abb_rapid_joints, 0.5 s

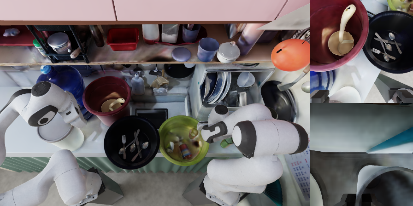R joints -67 -2 13 -169 -17 166 59, 325 -391 100, -1 -8 -100, 0 -100 8, 6. L joints -1 -79 39 -155 37 93 62, 290 366 404, 14 -16 -98, -85 -52 -3, 78. Camera -135 -12 1233, 51 0 -86, 0 -100 0
T_ROB_R: MoveAbsJ [-66.6,-2.5,13.2,-168.5,-16.9,165.6,58.8], vmax, fine, tool0;
T_ROB_R: g_MoveTo 5.8;
T_ROB_L: MoveAbsJ [-0.9,-78.8,39.4,-154.7,37.4,93.5,62.0], vmax, fine, tool0;
T_ROB_L: g_MoveTo 77.7;

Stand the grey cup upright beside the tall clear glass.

T_ROB_R: g_MoveTo 1.3;
T_ROB_L: MoveAbsJ [-0.7,-79.3,40.6,-153.1,36.1,91.2,64.7], vmax, fine, tool0;
T_ROB_L: g_MoveTo 78.0;
